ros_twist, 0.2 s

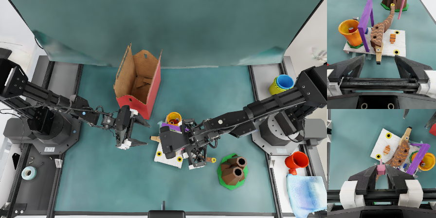R -117 -62 174, -1 29 -96, 98 21 5, 15. L -38 77 94, -13 -86 -50, -99 15 -1, 63. Camera -304 -1 906, 42 1 -91, 0 -100 -1

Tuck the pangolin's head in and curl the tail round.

right_twist: {linear: {x: -0.014, y: 0.039, z: -0.039}, angular: {x: -0.05, y: 0.05, z: 0.09}}
right_gripper: {position: 0.000}
left_twist: {linear: {x: -0.005, y: -0.020, z: -0.050}, angular: {x: 0.00, y: 0.00, z: 0.00}}
left_gripper: {position: 0.065}
